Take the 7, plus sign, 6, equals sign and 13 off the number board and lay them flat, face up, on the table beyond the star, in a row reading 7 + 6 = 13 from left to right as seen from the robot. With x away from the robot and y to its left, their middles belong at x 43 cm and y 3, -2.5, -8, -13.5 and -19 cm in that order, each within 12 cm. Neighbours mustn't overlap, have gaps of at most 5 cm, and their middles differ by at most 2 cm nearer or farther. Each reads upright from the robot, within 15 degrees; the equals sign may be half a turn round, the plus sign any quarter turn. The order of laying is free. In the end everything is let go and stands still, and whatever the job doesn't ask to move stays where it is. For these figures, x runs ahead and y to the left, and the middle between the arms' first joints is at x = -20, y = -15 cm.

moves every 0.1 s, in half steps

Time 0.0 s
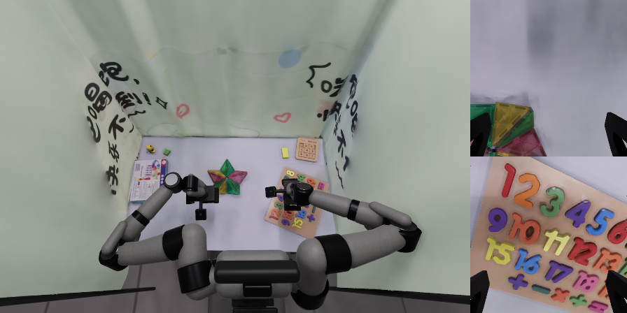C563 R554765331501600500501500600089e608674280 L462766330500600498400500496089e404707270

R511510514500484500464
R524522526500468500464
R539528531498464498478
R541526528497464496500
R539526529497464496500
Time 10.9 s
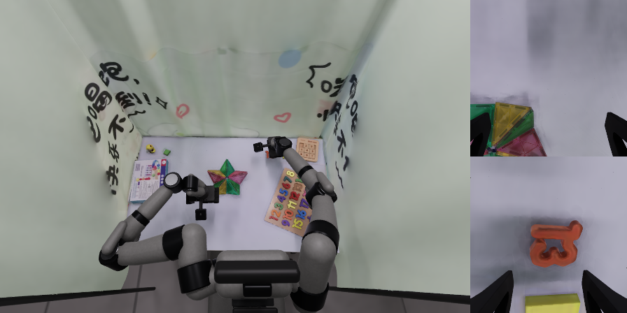C563 R546789402499599511491489599052e570706315 L462766330500600498400500496089e404707270

R564478463495478495500
R561492457493478497500
R557492452493472497500
R547488460495476497500
R558490462495478495485
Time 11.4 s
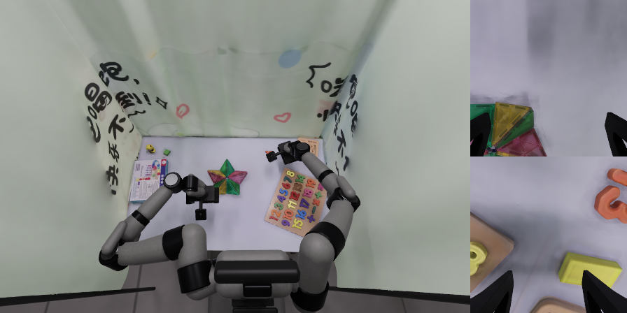C563 R561787391500600507466493594048e586700308 L462766330500600498400500496089e404707270

R556490456495472497485
R549492461495476497493
R554492465497478496500
R555490460497472496500
R550492463497474496500
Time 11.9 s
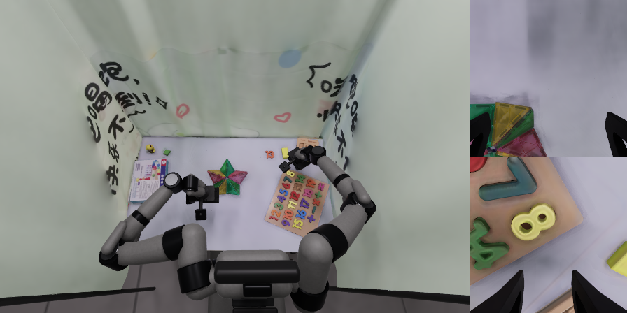C563 R573786381501600503445498583036e594695302 L462766330500600498400500496089e404707270

R556492464497476496500
R555492458497472496500
R551494461497476496500
R554494463497476495500
R555492460497472496500
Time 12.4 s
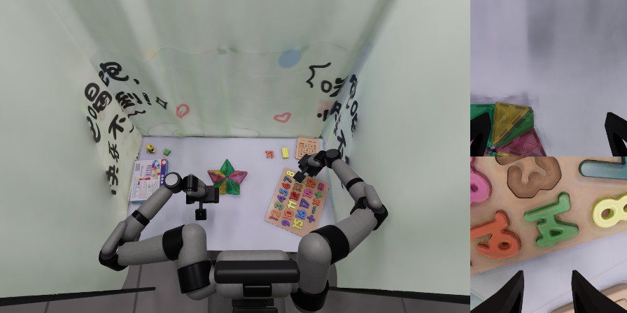C563 R585785371502600501426501567036e600691297 L462766330500600498400500496089e404707270

R550494463497476496500
R559496461497478495500
R557498460497474496500
R554498463497476496500
R547504468497484496500
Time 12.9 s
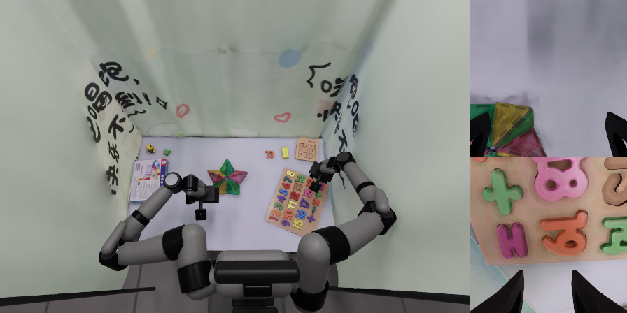C563 R597785362505600500413505549036e603688293 L462766330500600498400500496089e404707270

R534510475497486496500
R527512480498488498500
R523508483498492498500
R520504488500496498500
R513508491
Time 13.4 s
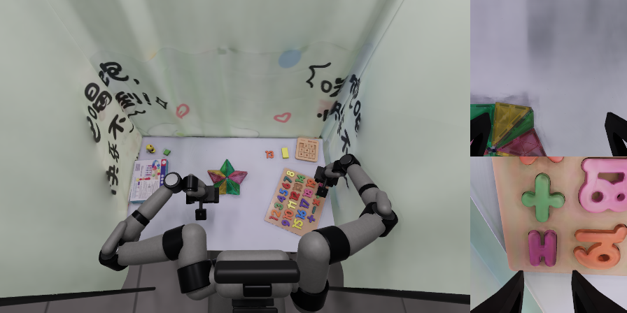C563 R603787358507600499409507541036e604689292 L462766330500600498400500496089e404707270

R507510494
R504512497500498500500
R504510499
R504510499
R500510498
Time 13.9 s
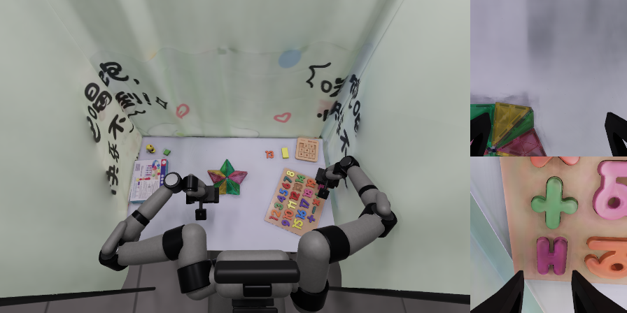C563 R604790357507600499409507541036e604690292 L462766330500600498400500496089e404707270

R500508500
hold
hold
hold
hold
R498508502
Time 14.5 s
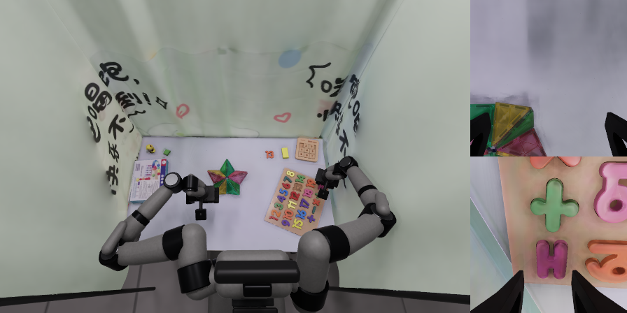C563 R604791357507600499409507541036e604691292 L462766330500600498400500496089e404707270

R498516502
R498520500
R498518498
R498512500
R500510502
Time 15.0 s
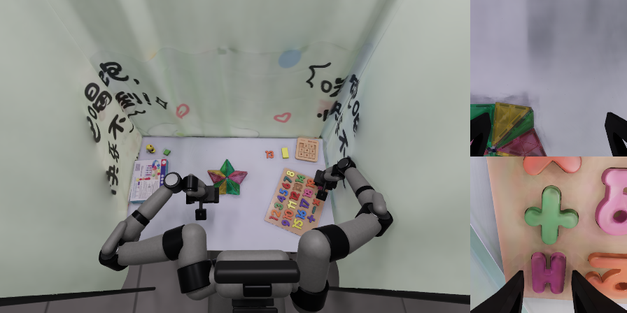C563 R604795357507600498409507540036e603693293 L462766330500600498400500496089e404707270

R501506504
R500506502
R500502502500500500482
R502502502500500500482
R502500502500500500491
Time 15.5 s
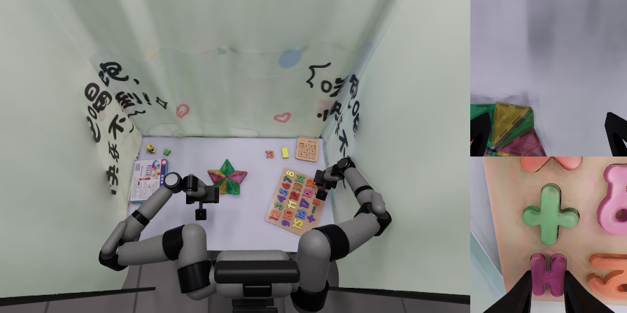C563 R604795358507600498409507540024e602694293 L462766330500600498400500496089e404707270

R502500500500500500494
R500500500500500500494
R500500500500500500494
R500498502500500500504
R502496502
R502494502
R502492502
R502488502
R500484502
R500472502
R500462500
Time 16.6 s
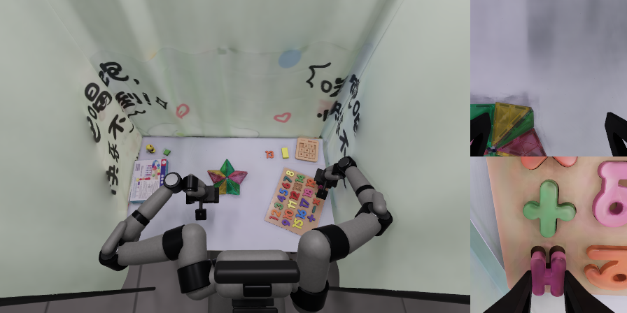C563 R604792358506600499409506541024e603693293 L462766330500600498400500496089e404707270

R502472500
R500488498
R499498496
R499498494
R499498494
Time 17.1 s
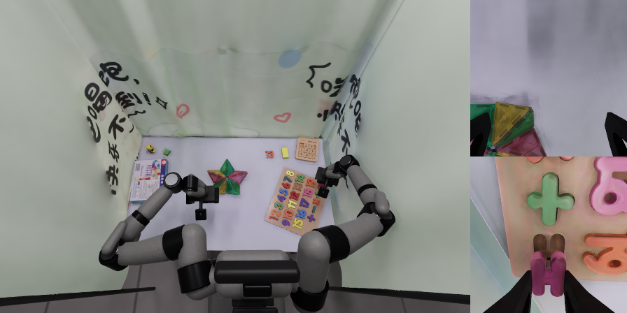C563 R604790359506600499409506541024e603691293 L462766330500600498400500496089e404707270

R499498494
hold
hold
hold
hold
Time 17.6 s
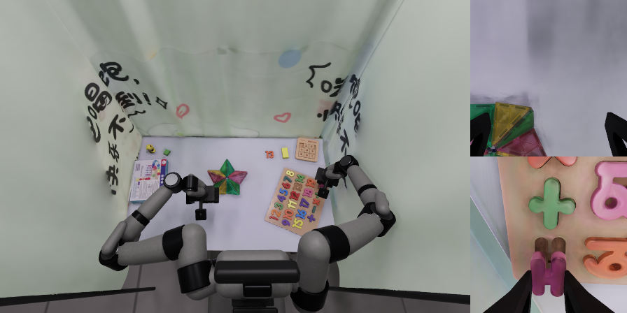C563 R604790358506600499409506540024e603691293 L462766330500600498400500496089e404707270

hold
hold
hold
hold
R482490512502508500500
R464480522502516502500
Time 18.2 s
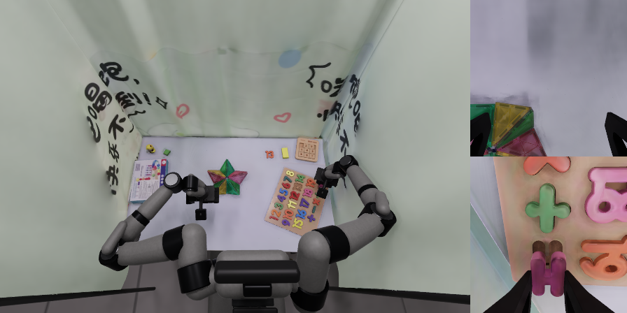C563 R602789358506600497410507543024e603690293 L462766330500600498400500496089e404707270

R447482539507522503500
R442490545507526503500
R440500537505522503500
R438502535505520503500
R439500539505524503500
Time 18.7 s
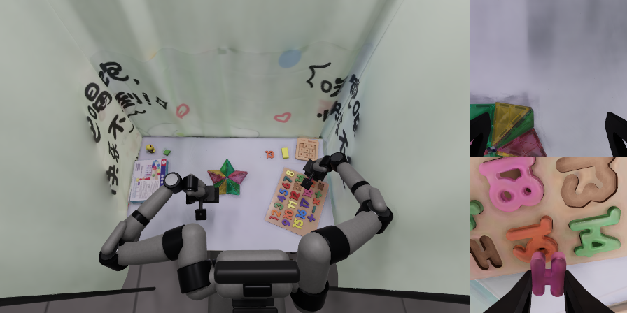C563 R589787367504600501421502562024e601690295 L462766330500600498400500496089e404707270

R439500539505524503500
R435502540505524503500
R434502538505524503500
R436502536503522504500
R434502536503524504500
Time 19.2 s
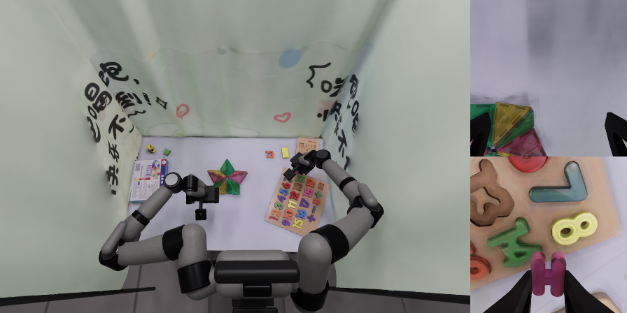C563 R574787376502600503437499578024e597693299 L462766330500600498400500496089e404707270

R433502540505526503500
R434502538505522505500
R432500538505522505500
R434502538505526505500
R435506534503526505500
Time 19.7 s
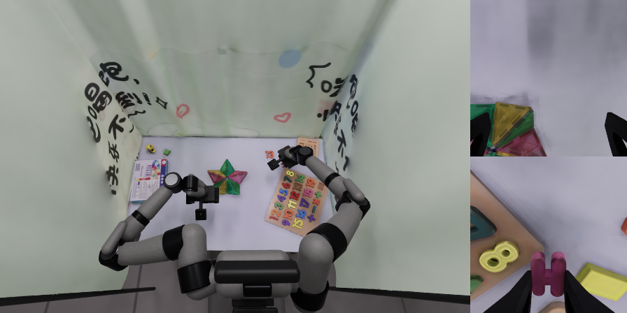C563 R558786386500600508455493589024e590698305 L462766330500600498400500496089e404707270

R438506535503526504500
R440506537503528504500
R440506535503524504500
R436506536503524504500
R436508536505528503500
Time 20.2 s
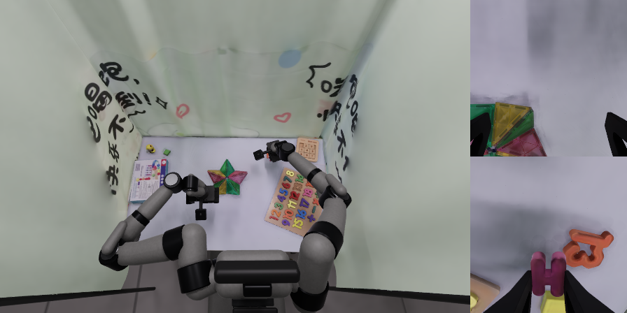C563 R543786394499599510476490597024e578703312 L462766330500600498400500496089e404707270

R440506535505526503500
R442510534505522503500
R451514532504522501500
R454516526504518501500
R467512517504512501500
